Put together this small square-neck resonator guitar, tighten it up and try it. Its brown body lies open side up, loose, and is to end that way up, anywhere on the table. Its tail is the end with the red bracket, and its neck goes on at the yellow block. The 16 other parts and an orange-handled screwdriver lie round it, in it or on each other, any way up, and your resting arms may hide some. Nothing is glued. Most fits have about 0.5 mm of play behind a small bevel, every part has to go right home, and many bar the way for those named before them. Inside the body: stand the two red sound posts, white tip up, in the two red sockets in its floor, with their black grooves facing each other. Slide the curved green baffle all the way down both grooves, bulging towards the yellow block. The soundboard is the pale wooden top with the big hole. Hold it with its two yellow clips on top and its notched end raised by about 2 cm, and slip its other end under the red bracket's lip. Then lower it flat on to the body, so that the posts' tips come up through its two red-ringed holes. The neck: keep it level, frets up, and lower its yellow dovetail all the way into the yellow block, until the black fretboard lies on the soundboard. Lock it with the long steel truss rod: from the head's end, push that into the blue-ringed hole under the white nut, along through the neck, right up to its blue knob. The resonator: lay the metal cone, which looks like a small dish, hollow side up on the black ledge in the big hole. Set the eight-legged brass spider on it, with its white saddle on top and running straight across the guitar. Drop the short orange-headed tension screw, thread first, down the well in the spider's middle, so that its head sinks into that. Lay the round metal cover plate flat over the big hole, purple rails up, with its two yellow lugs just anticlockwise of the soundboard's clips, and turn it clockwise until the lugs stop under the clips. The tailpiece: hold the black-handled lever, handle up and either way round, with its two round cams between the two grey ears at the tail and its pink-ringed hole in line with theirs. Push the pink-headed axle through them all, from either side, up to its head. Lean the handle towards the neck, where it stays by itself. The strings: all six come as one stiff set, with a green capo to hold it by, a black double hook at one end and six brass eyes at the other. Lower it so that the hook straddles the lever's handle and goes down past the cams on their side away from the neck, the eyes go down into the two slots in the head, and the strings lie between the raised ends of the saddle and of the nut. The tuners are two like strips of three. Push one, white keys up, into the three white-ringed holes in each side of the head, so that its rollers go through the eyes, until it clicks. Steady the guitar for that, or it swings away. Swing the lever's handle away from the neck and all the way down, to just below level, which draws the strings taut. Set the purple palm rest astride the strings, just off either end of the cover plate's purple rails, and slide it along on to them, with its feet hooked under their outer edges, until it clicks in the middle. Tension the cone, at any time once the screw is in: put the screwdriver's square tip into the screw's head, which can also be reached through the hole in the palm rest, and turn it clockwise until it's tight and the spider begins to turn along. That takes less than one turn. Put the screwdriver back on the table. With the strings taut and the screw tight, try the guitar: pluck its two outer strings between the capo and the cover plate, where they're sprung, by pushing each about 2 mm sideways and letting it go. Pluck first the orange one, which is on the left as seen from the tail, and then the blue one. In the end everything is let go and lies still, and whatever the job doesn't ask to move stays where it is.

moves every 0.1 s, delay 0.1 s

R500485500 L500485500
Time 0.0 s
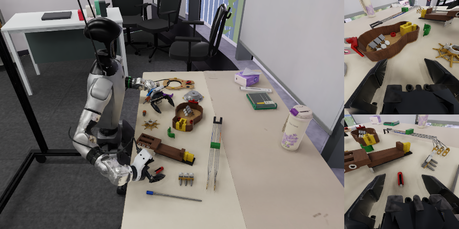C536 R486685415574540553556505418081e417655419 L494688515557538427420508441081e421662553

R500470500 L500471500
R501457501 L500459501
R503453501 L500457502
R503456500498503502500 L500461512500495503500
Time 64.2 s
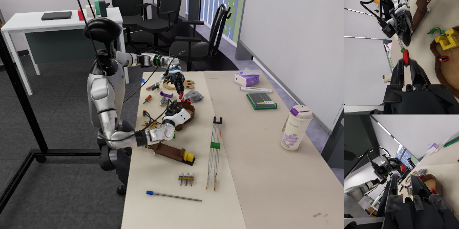C536 R506652480533473591566575498027e449657423 L510649490522545413473588539013e465635557

hold
hold
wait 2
R503497507499501495500
R505495512498502490500
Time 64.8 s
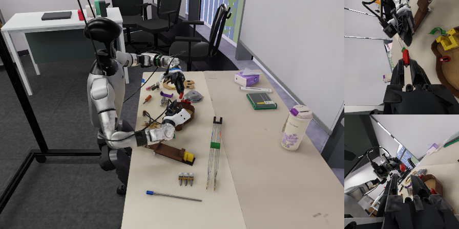C536 R507652481533473590567575498027e450658424 L511649490522544413473588538013e466635557

R504497512497502490500
R503498510498502494500
R503498510498501497500
R503497511
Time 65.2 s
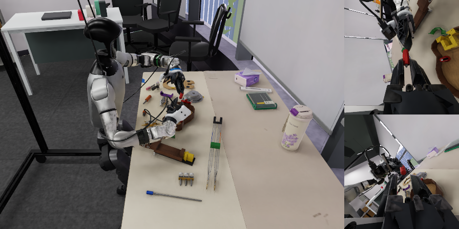C536 R508650484533471590572569495027e451659426 L511649490522544413473588538013e466635557

R503497510
R502498509
R502498509
R502498509
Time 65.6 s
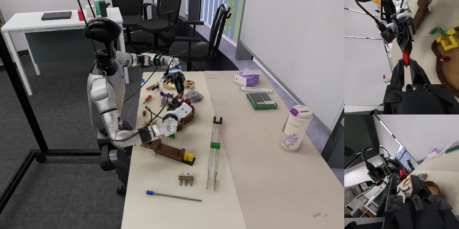C536 R510649487533472590573569495027e453659427 L511649490522544413473588538013e466635557

R501498507
R500500504
R499501502
hold
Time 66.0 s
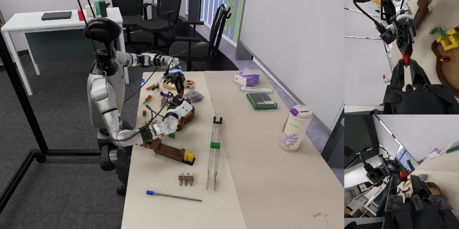C536 R510649489533472590573569495027e454659428 L511649490522544413473588538013e466635557

hold
R499500501500500498473
R499499501500500498473
R500500500500500499485
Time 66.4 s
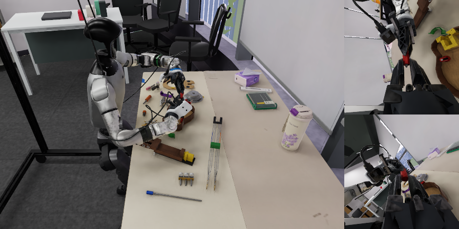C536 R510649489533472590573568495014e454659428 L511649490522545413473588538013e466635557

R500500500500500500487
R500500500500500500487
R500500500500500500487
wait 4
L500501500500500500514
L500501500500500500513
L500501500500500500511
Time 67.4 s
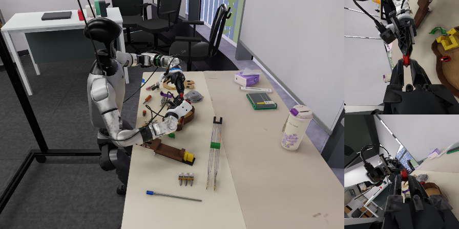C536 R510649489533472590574567494014e454659428 L511649490522544413473588538024e466635557

hold
hold
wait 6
L498496510
L496492516
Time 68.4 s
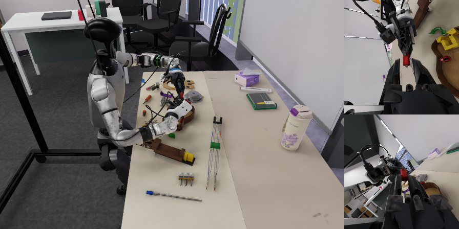C536 R510649489533472590574567494014e454659428 L511649490522545413473588539026e465634558

L495489519
L496490511
L496491509
L497492509
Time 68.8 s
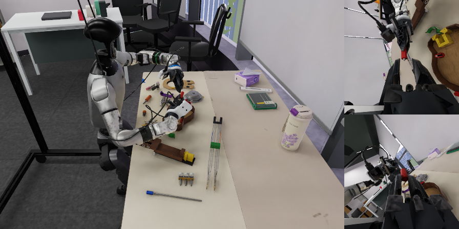C536 R510649489533472590574567494014e454659428 L509647496522545413473588539026e463633560

L497492510
L498492509
L499493509
L499493509
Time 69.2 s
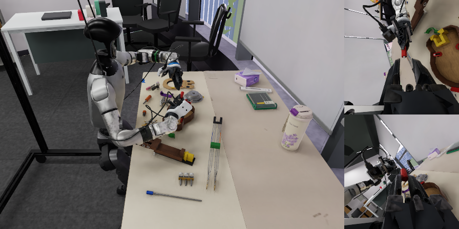C536 R510649489533472590574567494014e454659428 L508646499522545413473588539026e461631562

L499493509
L499494507
L500496504
L501497502
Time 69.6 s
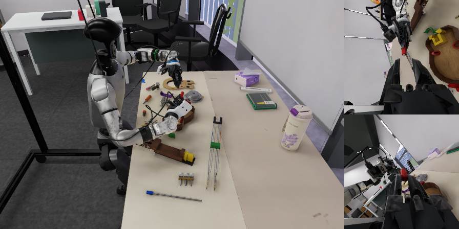C536 R510649489533472590574567494014e454659428 L508644501522545413473588539026e461631562

L501497501
L501497501
L501497501
L501498501
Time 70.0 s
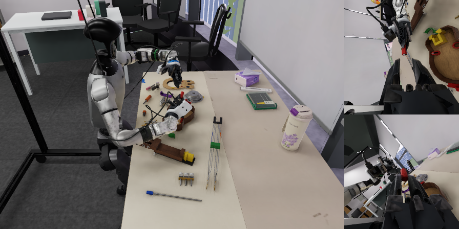C536 R510649489533472590574567494014e454659428 L508644501521545413473588538026e460631563

hold
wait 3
R493506500495495496490 L498503500497499507500
R486512500490491492490 L496507500495498515500
R481519500485488490490 L494510500493497520500
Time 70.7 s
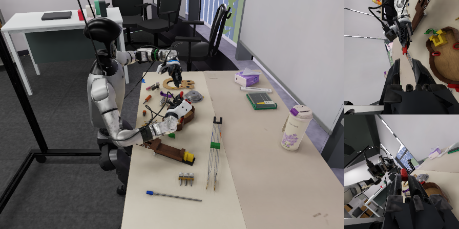C536 R508650489527474593576564496014e454658427 L507644501520543412467587536026e460631563

R480521500484488490490 L494512499492497522500
R480521500483488489490 L493511498491497522500
R480521499483488489490 L493510498491498522500
R480520499484487488490 L493510499492498522500
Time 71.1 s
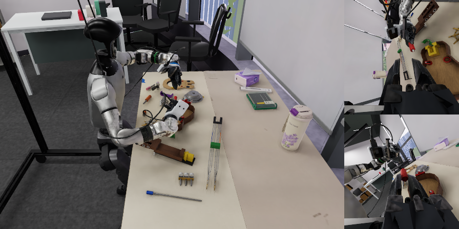C536 R501656489511490599584554496014e455655425 L505648501513539409444579525026e459633563

R480520499485487489490 L493510498492499522500
R487514499490492492490 L493510499491498522500
R494508499494496496490 L493510498491498522500
R499502499 L493510499491498522500
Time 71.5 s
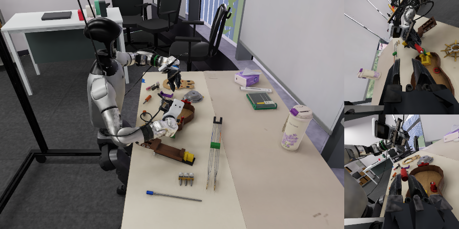C536 R496661489499501600589546500014e455653423 L503650501507532405425564516026e459635563

R500502499 L493510498491499522500
R501502499 L493510498491499522500
L493509498492499521500
L493509499492498521500
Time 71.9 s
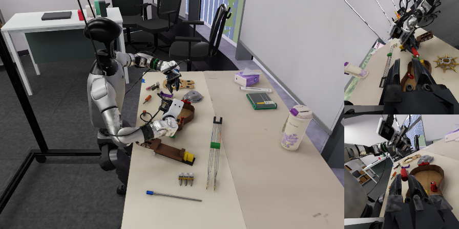C536 R496661489498502600589545500014e455653423 L501653501502522403411545508026e458638562

L493510499492498522500
L492510498491499522500
L492509497491500522500
L492509497491499521500
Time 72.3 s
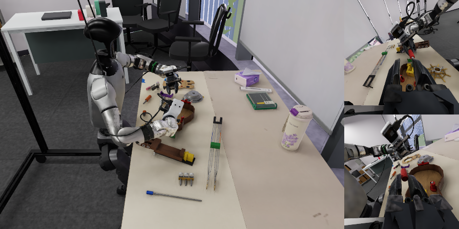C536 R496661489499503600589545500014e455653423 L499656501501513401402522502026e456641562

L493510498492498522500
L492510498492499521500
L492509497493500519500
L493508497494500515500
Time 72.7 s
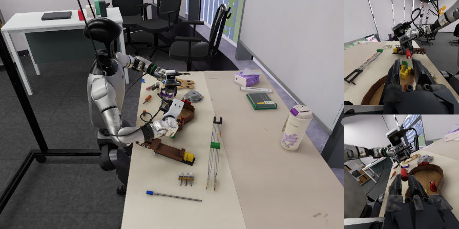C536 R496661489499503600589545500014e455653423 L498658501502503400400498498026e455643562

L493508498495500514500
L493508497495500514500
L493508497495500515500
L494506497497501510500
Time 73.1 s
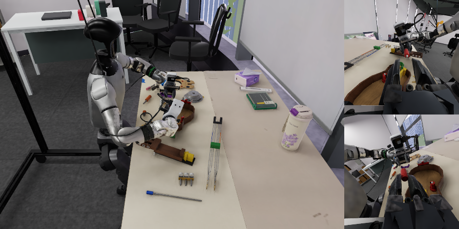C536 R496661489499503600589545500014e455653423 L497660501504498400402482496026e454644562

L494504497499501505500
L495503497
L496502497
L496502498
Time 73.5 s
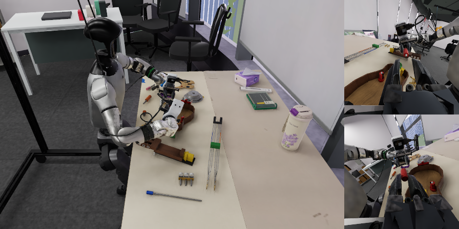C536 R496661489499503600589545500014e455653423 L496661500505497400402478496026e453645562

L496502498
L497502498
L498502499
hold
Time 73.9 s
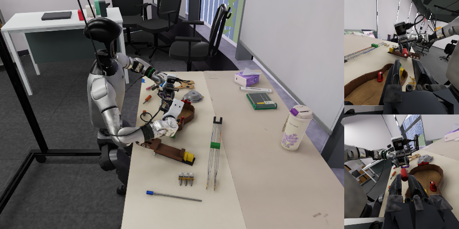C536 R496661489499503600589545500014e455653423 L496661500504497400403477497026e453645562

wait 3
L500500497500500493500
L501500494500500486500
L501500491500500481500
L503499492500500480500
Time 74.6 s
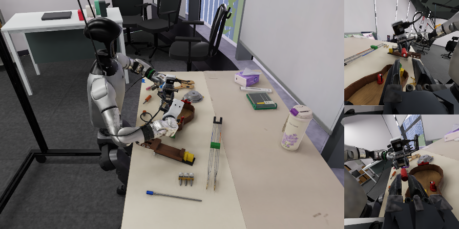C536 R496661489499503600589545500014e455653423 L495662498503496400401489498026e453647561

L502499490500500485500
L503499490500499490500
L502498490500499494500
L502497492500500495500
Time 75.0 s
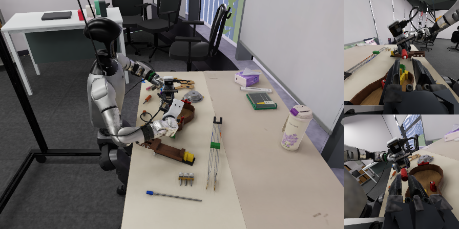C536 R496661489499503600589545500014e455653423 L495662495503496400400502497026e454649559

L501497492500501497500
L501497491
L501498490
L500498490
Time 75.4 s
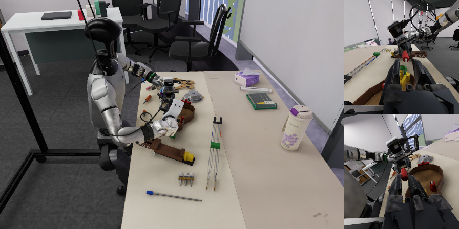C536 R496661489499503600589545500014e455653423 L496662492502496400400504497026e455649558

L500498493
L500498496
L500498497
L500498498
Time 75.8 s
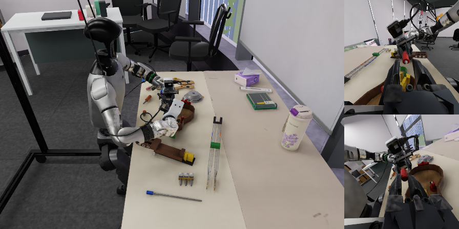C536 R496661489499503600589545500014e455653423 L496662491502496400400504497026e456650558

L500498498
L500498499
hold
hold
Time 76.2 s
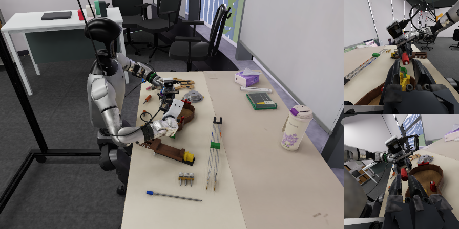C536 R496661489499503600589545500014e455653423 L495661490502496400400504498026e456650557

hold
hold
L501500500500500500474
L501500500500500500474
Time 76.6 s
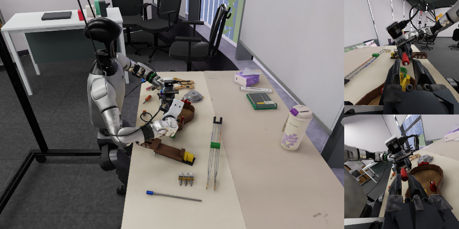C536 R496661489499503600589545500014e455653423 L496661490502496400400505498014e456649557

L500501500500500500486
L500501500500500500486
L500501500500500500487
hold
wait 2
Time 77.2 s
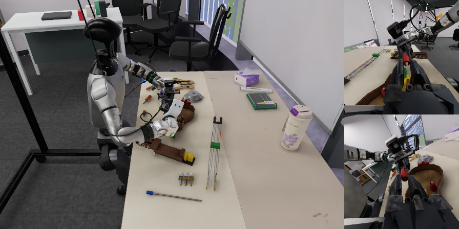C536 R496661489499503600589545500014e455653423 L496661490502496400400505498014e456650557

hold
R500499500501500500514
R500499500501500500513
R500499500500500500511
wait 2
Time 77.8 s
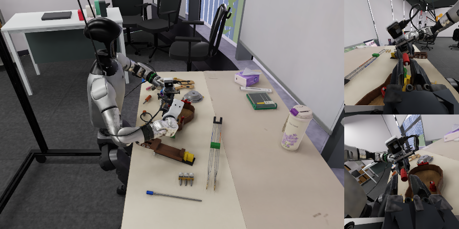C536 R496661489499503600589545500026e455653423 L496661490502496400400505498014e456650557

hold
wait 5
R501500485
R501500470500501500500
R505499461500507499500
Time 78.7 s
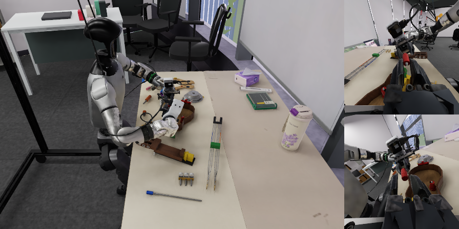C536 R496661485499504600589545500026e454652421 L496661490502496400400505498014e456650557

R507498462499511498500
R512495466498516497500 L501498501503504495490
R514493468496519495500 L501497501507508489490
R515493469495521495500 L502496502510511485490
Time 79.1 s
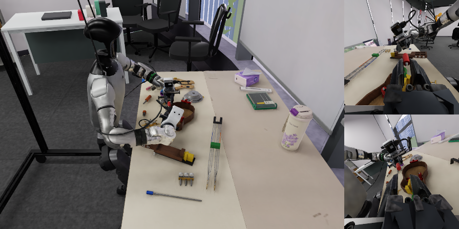C536 R499661472516507598589543483026e448648416 L496661490498499400400509502014e457649557

R516493469493521494500 L502497502511512485490
R517492470492521494500 L502498503511513485490
R517493469491521494500 L501499503512512486490
R516493469490521494500 L501500504512512486490
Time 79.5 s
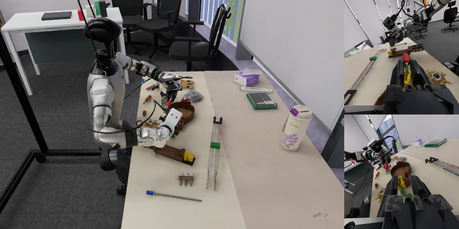C536 R504659461540515590583535457026e441644412 L496660491483514402405525520014e462645555

R517493469489520493500 L500501504513512486490
R517493469489520493500 L501502504513512486490
R518494468489520493500 L500503504514512487490
R518494468488520494500 L501503504514511487490
